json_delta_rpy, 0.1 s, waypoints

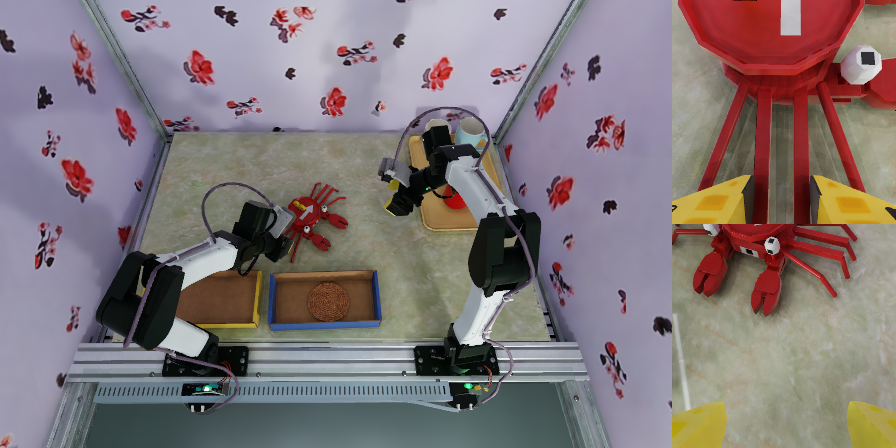R 380 -153 155, 14 60 -79, 97 -24 -1, 61. L 311 138 47, 49 -36 -79, -58 -81 1, 28. Camera -174 2 949, 51 -1 -86, -1 -100 1

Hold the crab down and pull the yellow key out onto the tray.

{"right": {"position": {"x": 0.4, "y": 70.0, "z": 0.0}, "rotation": {"roll": 1.4, "pitch": -0.2, "yaw": 10.2}, "grip": 0.66}, "left": {"position": {"x": -7.9, "y": 14.0, "z": -6.0}, "rotation": {"roll": 1.2, "pitch": 1.2, "yaw": -17.2}, "grip": 0.19}}
